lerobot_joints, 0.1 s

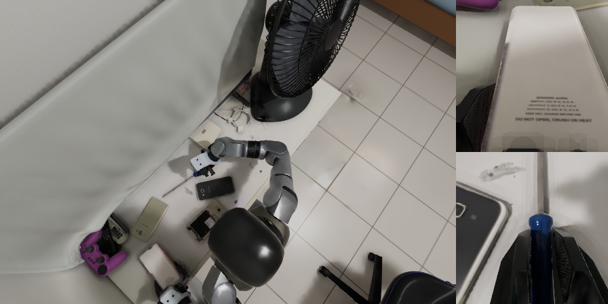R joints -42 -53 34 -7 30 36 49, 288 -64 11, 18 71 -69, 97 -24 1, 17. L joints 55 20 28 -29 -32 -3 -33, 130 266 8, 91 -10 -40, -11 -99 0, 82. Camera 86 -10 884, 18 -21 -96, -76 -65 0
{"right_j1.pos": -41.9, "right_j2.pos": -52.9, "right_j3.pos": 33.9, "right_j4.pos": -7.3, "right_j5.pos": 30.0, "right_j6.pos": 35.9, "right_j7.pos": 49.0, "right_grip.pos": 20, "left_j1.pos": 55.4, "left_j2.pos": 20.2, "left_j3.pos": 28.0, "left_j4.pos": -28.7, "left_j5.pos": -32.2, "left_j6.pos": -3.2, "left_j7.pos": -33.0, "left_grip.pos": 99}

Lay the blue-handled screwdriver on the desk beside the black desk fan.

{"right_j1.pos": -41.9, "right_j2.pos": -52.9, "right_j3.pos": 33.9, "right_j4.pos": -7.3, "right_j5.pos": 30.0, "right_j6.pos": 35.8, "right_j7.pos": 49.0, "right_grip.pos": 0, "left_j1.pos": 60.8, "left_j2.pos": 22.1, "left_j3.pos": 33.2, "left_j4.pos": -37.0, "left_j5.pos": -38.7, "left_j6.pos": 1.7, "left_j7.pos": -31.6, "left_grip.pos": 100}
